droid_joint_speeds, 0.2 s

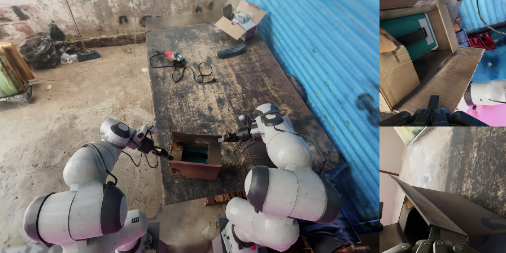R joints -35 -11 15 -146 59 104 -62, 421 -205 269, 12 81 -57, 22 -58 -78, 0. L joints 16 -14 -15 -147 -56 95 62, 328 64 280, -29 -81 -51, -38 -39 84, 0. Camera -99 -1 1202, 55 -4 -83, -6 -100 1

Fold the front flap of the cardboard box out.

[0.05, 0.21, 0.25, 0.20, -0.30, 0.51, 0.80, 1.00, -0.03, -0.42, -0.25, -0.34, 0.10, 0.28, -0.67, 1.00]
